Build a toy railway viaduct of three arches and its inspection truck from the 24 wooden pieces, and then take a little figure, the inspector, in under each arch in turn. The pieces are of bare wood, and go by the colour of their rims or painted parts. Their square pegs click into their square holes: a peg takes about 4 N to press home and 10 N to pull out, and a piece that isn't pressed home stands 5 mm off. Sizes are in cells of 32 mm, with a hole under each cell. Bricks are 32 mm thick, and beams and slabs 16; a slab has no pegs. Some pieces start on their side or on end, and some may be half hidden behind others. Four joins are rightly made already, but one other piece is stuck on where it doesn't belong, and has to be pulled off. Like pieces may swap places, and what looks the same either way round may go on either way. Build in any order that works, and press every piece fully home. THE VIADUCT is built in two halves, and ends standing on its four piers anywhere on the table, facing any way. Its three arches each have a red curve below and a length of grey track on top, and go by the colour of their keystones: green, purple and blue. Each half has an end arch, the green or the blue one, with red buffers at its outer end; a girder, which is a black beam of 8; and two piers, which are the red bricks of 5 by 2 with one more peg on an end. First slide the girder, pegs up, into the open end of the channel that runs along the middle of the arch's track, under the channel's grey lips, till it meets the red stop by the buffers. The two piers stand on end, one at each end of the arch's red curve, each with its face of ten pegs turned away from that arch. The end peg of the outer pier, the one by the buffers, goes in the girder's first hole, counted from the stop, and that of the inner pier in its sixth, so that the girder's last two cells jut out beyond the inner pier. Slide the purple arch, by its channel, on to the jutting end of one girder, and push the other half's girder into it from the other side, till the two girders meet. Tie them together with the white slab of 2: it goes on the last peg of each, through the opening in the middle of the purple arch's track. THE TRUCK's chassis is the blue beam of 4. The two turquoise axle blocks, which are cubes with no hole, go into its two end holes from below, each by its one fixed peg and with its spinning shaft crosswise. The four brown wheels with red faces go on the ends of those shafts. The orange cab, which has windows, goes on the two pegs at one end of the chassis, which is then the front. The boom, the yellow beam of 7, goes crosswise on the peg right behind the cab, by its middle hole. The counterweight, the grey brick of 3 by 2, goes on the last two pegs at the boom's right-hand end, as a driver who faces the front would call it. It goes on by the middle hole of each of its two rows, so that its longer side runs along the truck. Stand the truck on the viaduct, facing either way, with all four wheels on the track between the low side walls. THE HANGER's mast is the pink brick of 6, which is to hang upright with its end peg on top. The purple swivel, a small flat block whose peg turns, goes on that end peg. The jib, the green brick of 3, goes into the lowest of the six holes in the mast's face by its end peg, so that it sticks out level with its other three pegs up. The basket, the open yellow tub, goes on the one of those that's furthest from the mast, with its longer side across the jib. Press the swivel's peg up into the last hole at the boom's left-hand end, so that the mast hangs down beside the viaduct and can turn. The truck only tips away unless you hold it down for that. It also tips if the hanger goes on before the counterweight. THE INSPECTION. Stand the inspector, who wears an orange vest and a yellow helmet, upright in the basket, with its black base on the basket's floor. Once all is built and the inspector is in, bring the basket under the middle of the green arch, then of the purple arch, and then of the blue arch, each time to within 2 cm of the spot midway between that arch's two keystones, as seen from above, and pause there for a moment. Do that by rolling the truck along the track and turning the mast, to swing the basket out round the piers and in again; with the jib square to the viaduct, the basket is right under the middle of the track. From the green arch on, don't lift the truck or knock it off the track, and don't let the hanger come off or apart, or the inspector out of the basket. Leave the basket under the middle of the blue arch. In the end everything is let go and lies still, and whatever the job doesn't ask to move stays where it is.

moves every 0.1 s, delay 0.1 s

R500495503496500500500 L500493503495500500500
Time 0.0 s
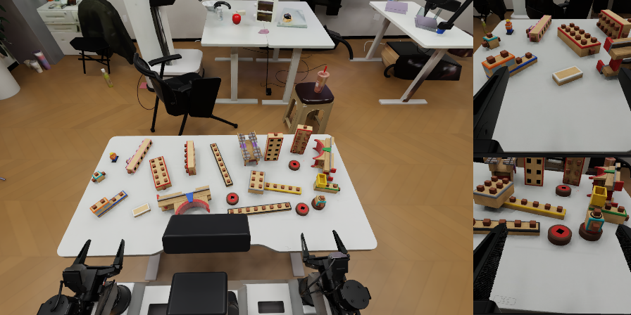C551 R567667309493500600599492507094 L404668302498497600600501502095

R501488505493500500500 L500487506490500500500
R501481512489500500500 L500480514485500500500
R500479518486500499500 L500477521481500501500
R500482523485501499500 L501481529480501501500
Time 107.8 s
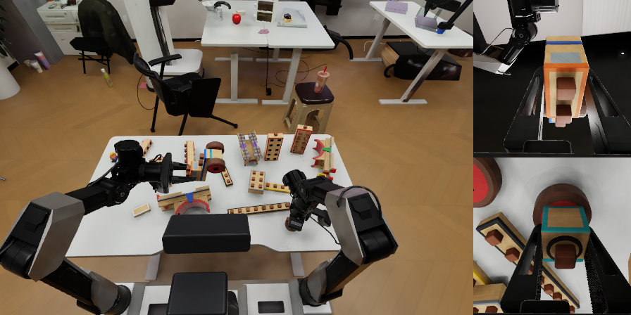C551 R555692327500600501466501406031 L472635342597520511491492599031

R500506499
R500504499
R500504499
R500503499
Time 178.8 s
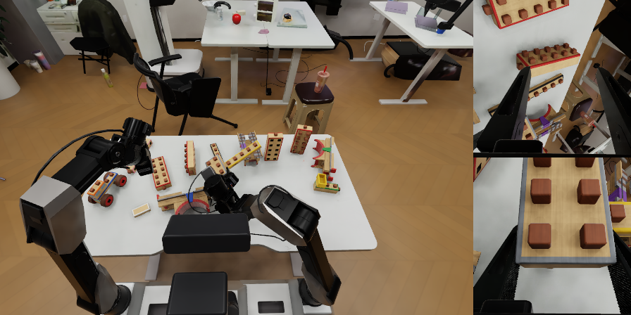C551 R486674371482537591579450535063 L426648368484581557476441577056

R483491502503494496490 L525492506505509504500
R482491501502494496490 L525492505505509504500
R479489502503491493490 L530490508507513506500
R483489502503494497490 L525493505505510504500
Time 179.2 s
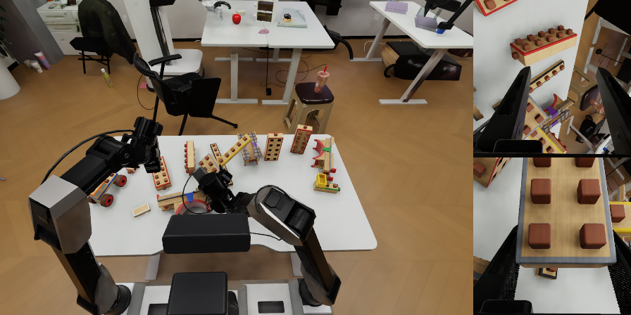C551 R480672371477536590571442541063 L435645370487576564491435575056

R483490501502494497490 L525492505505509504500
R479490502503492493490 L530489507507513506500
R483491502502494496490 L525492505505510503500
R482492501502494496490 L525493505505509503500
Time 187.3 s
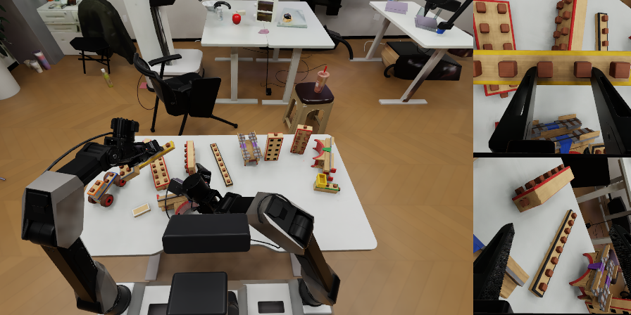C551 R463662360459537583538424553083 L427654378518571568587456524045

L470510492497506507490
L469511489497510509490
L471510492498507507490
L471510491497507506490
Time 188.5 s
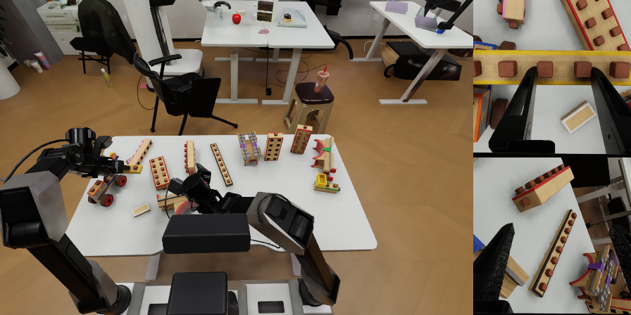C551 R463662360459537583538424553083 L395666367516583554599489489045

L477516493496505505490
L482515495498505504490
L484513495498504503490
L486511496498503502490
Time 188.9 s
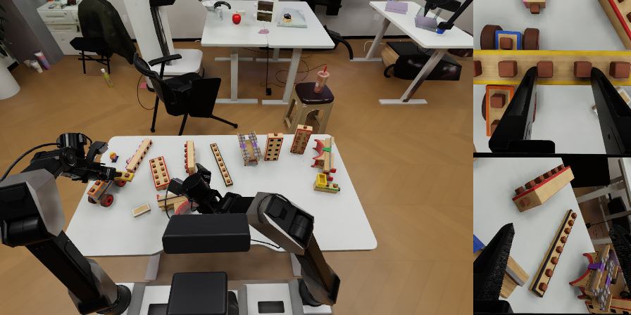C551 R463662360459537583538424553083 L386671364514586549598496479045

L489509497498503502490
L492508497
L496508498
L497509498
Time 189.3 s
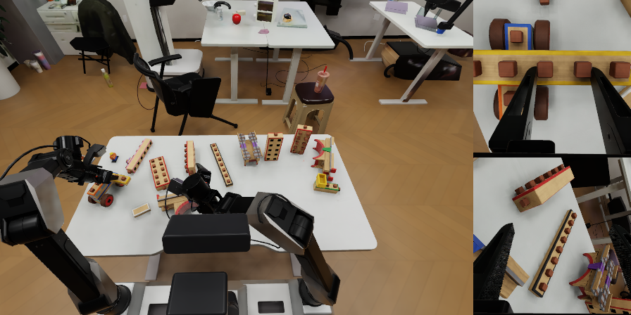C551 R463662360459537583538424553083 L383674363513587548597498477045

L498510499
L498510499
L498509499499501500490
L498506500
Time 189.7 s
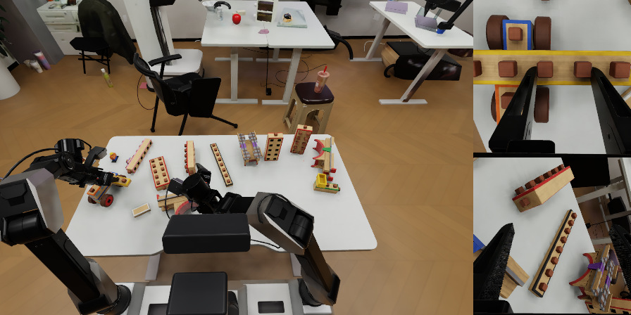C551 R463662360459537583538424553083 L383676363513587548597498476045

L498503500
L499502500
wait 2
L499502500
L498503500501500501490
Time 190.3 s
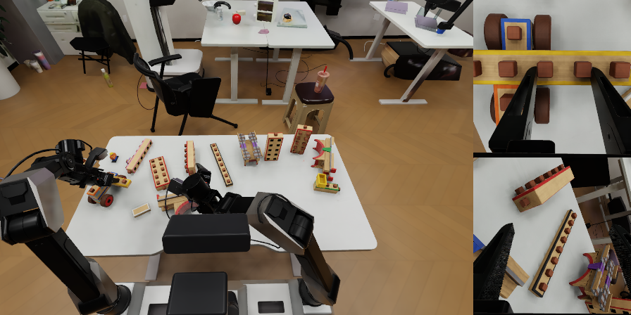C551 R463662360459537583538424553083 L383677363513587547597498476045

L498504499
L499504498501501501490
hold
hold
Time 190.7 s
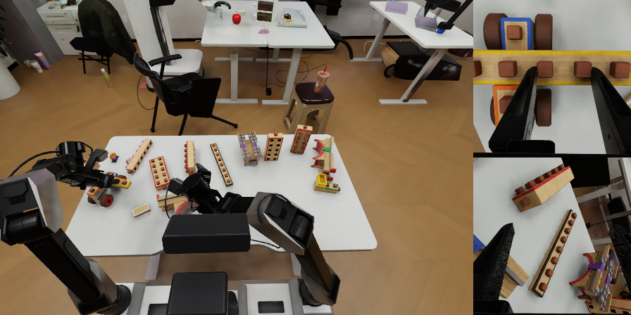C551 R463662360459537583538424553083 L382679363513587548597499475045

hold
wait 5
L500502500
L500504500
L500505500
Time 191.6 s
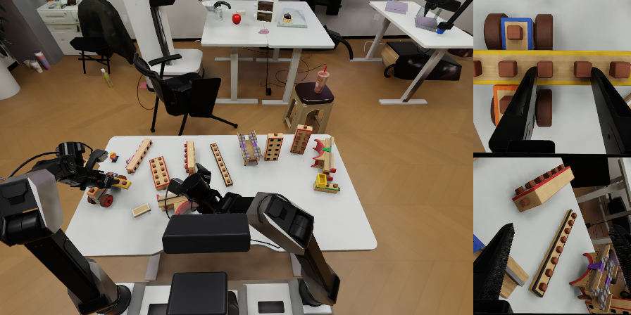C551 R463662360459537583538424553083 L382679362513587548597500475045

L500504500
L500503500
L500502500
hold
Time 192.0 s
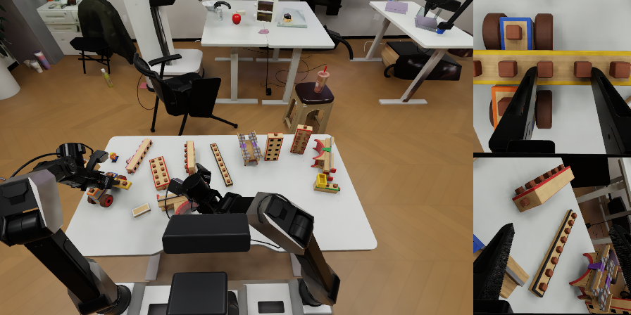C551 R463662360459537583538424553083 L382680362513587548597500475045

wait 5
L501505497498500499490
L502509493496499499490
L503512491495499498490
L503514489494499498490
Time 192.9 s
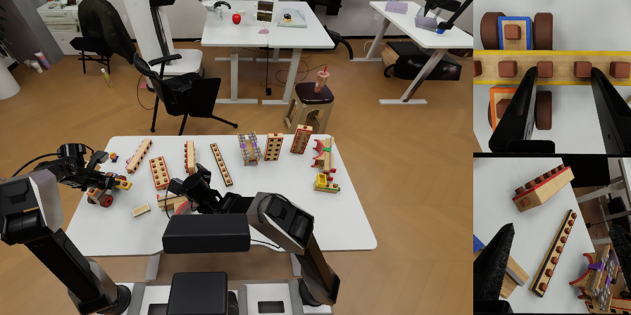C551 R463662360459537583538424553083 L382681362513587548597500475045

L504516487493499498490
L505518486492499497490
L505516488493499497490
L505515488493500497490
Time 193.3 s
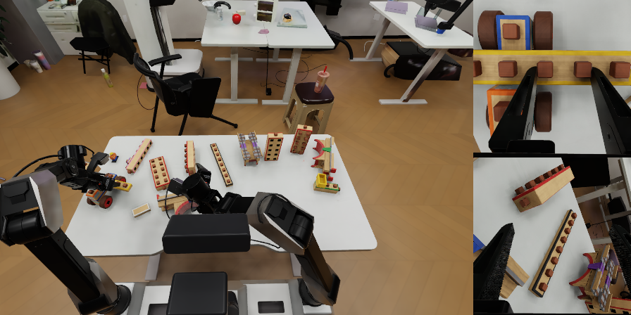C551 R463662360459537583538424553083 L382682361512587547597500475045

L502505498498500499490
L499495507503501501490
L500496506503501500490
L500498503
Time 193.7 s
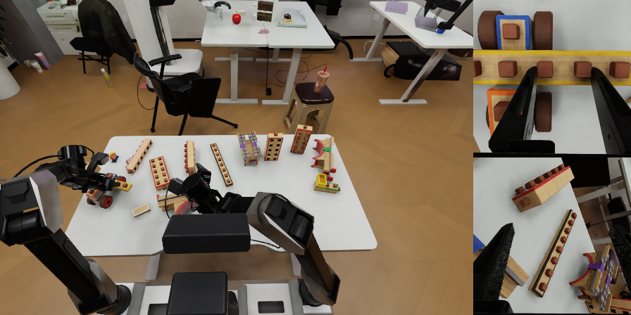C551 R463662360459537583538424553083 L382682362513587548597500475045

L500500502
hold
hold
L500500501501500500514
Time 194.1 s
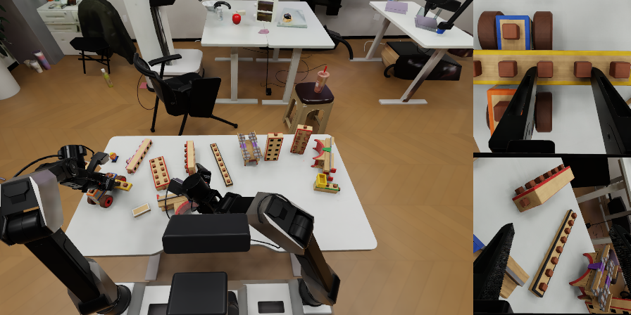C551 R463662360459537583538424553083 L382682362513587548597499475045

L500500501500500500511
L500500500500500500509
L501501498
L501502498
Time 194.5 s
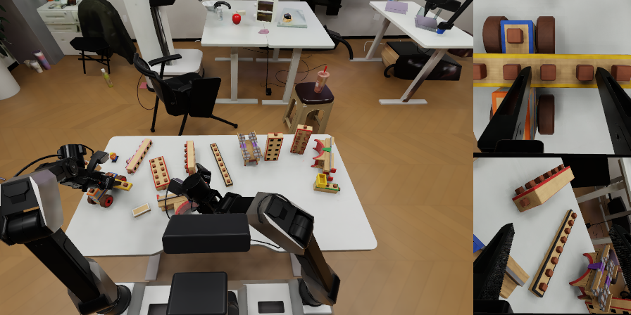C551 R463662360459537583538424553083 L382682363513586550597500475055

L501501498
R502502501499501502471 L501493495499499500500
R504503503498502503471 L501486491498498499500
R508505505497503505483 L510485491498491497500
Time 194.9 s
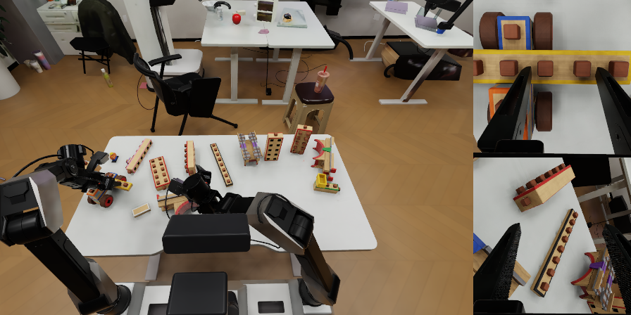C551 R464663360459537583540425553064 L382681362513587548597499475055

R510505507496504507500 L518488493497485495500
R512505507496504507500 L526494493496485494500
R512504507497504507500 L527498493495485494500
R512504507497504507500 L526499493495485495500
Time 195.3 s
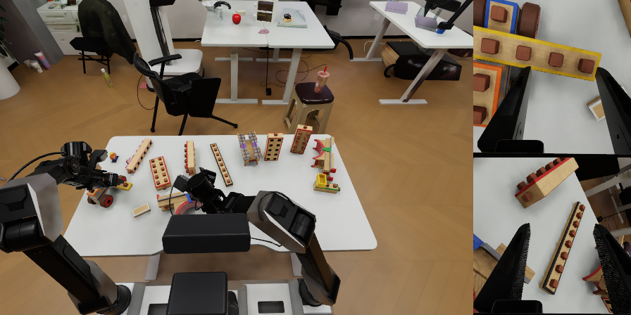C551 R467665362459538583549432555055 L388677359509588547600491498055

R512504507496504507500 L526498494496486495500
R513503506496505507500 L526498494496486494500
R513503506497505507500 L526499493496485494500
R512503505497504507500 L526499493495485495500
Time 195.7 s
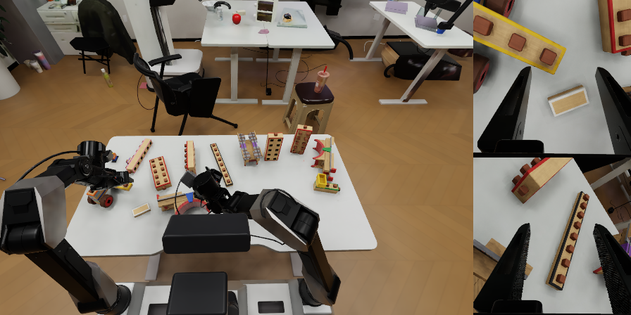C551 R471667364461539583559441555055 L398676358506590544596482522055

R512504505496504507500 L527498492495485495500
R513503505496504507500 L526498493496485494500
R513502505497504507500 L526497494496485494500
R513503505497505507500 L525498494496485495500
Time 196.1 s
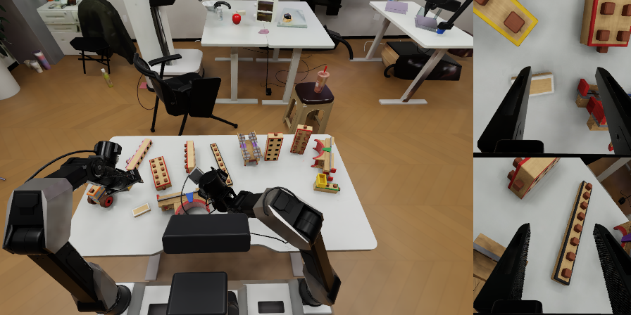C551 R475668365461540583567450555055 L408676355505592539585476547055

R512504505496505507500 L526498495496486495500
R512504504496504507500 L526498494496486494500
R513503504497504507500 L526498494496485494500
R514504504497505507500 L525499494495485495500
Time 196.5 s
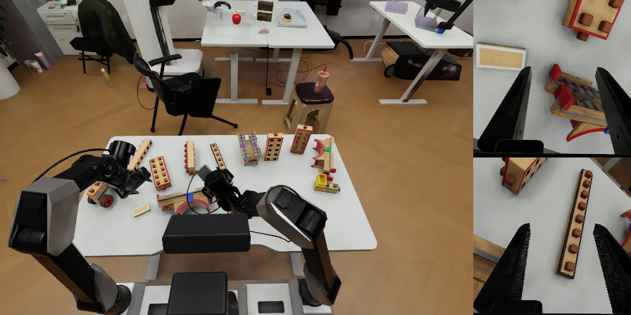C551 R479670367463541583575461553055 L418675353504593535569472567055

R513505503497505507500 L526499494495485495500
R513505503496504507500 L526499494496485495500
R513505503496504507500 L526499494496485495500
R514505503497505507500 L525499494496485494500
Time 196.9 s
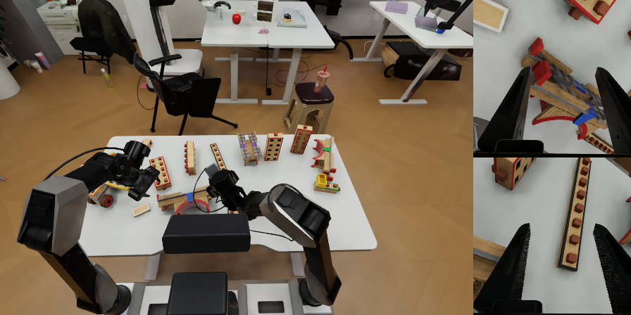C551 R484673368464542583581471550055 L428674351504595530547471583055

R513507502497505507500 L525499494496485494500
R512511502496505506500 L525499493495485495500
R512513503496505506500 L526499494495485495500
R512516503495505506500 L527500494496485494500
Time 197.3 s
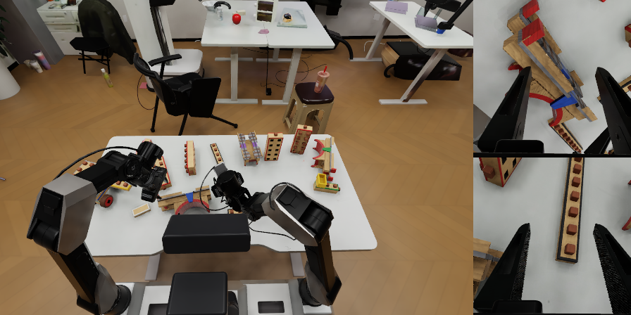C551 R489676369465543583588484545055 L438674349506597525519474595055

R512521503495505506500 L526499494496485494500
R512524502495505505500 L526499493496486494500
R512525501495505505500 L525499494496486494500
R508517501497503503500 L516500495497492497500
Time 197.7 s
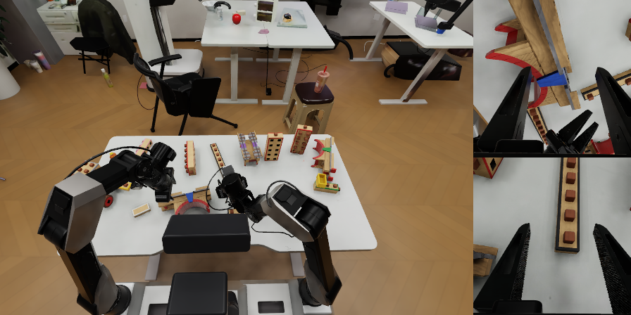C551 R492683369467546583591493540055 L447673348509597523497477597055

R506514502497502502500 L514500496497494498500
R505513503497502502500 L515500496497491497500
R506514504498502502500 L516500496498492496500
R504511503498502502500 L512500496498495497500
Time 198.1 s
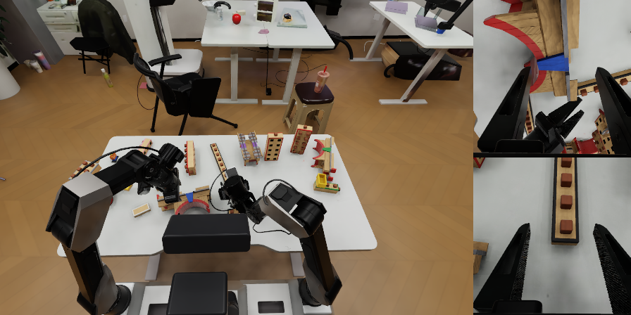C551 R494688370468548582593498538055 L452673346511597520483481597055

R503508503 L509502498499496498500
R501505503 L508504500499497499500
R501505504 L507506499499497499500
R501505504 L507506500499497499500
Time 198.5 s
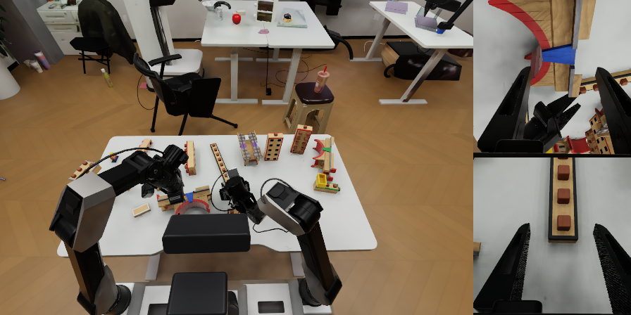C551 R495691371469549581593499536055 L455674346512597519477484596055

R501505504499501501500 L507505499499497499500
R501503504 L506505499
R501502503 L504503499
R500500502 L502502500
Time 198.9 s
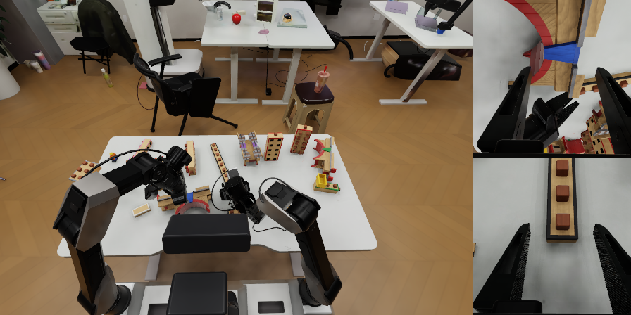C551 R495693371469550581593500536055 L457675346512597519473485595055

hold
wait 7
R499504505 L501506501499499500500
R498507510 L501512503
R497510515 L501519503
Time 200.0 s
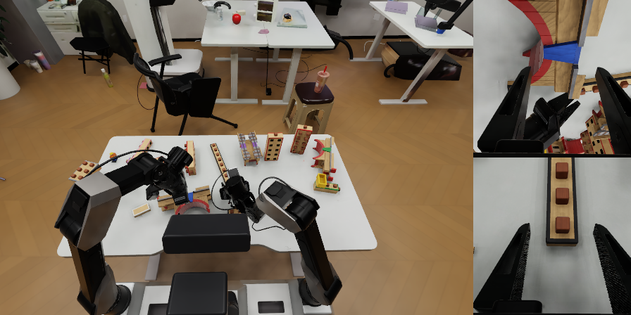C551 R495694373469550581593501535055 L458677346512597519472485595055

R496510516 L501520502
R496508513 L501516501
R496506510 L501513501
R496504509 L501511502
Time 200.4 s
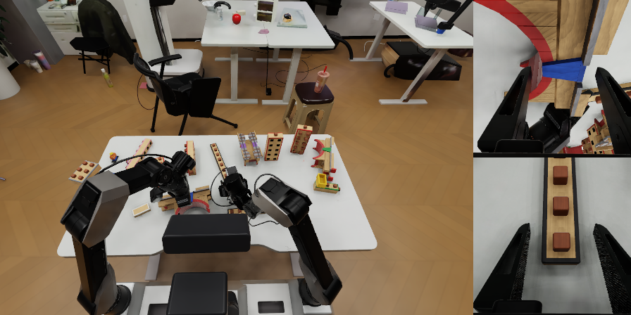C551 R494698378469550581594501535055 L459683347512597519472485595055

R497504508 L500510501499499499500
R498504507 L500508501
R498503505 L500506501
R498502505 L500507501
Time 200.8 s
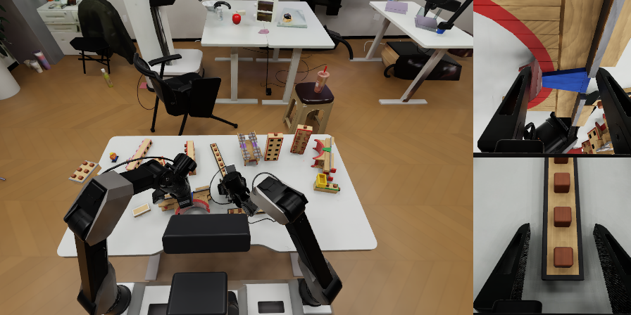C551 R492699381469550581594501535055 L459687348513597518472486595055

R498503506 L500508501
R499503505 L499507500
R499502503500500499460 L499503500500500500460
R499500501500500499460 L499501500500500500460
